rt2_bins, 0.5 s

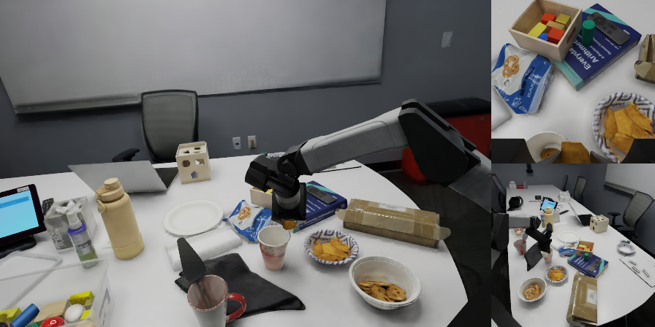R 518 165 138, 50 -47 -73, -70 -71 -2, 34. Camera 17 596 620, 77 -48 -41, -56 -82 -10

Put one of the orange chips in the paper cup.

0 141 146 107 116 121 141 148
